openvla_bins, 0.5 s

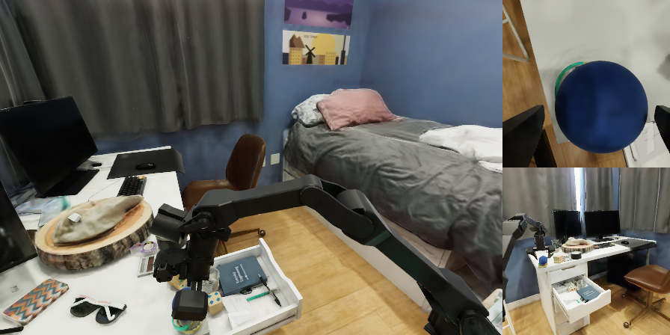R -142 295 510, -29 90 33, -12 -38 92, 74. Camera 537, -2 -92 -39

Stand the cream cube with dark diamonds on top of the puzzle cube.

133 103 118 128 128 128 218
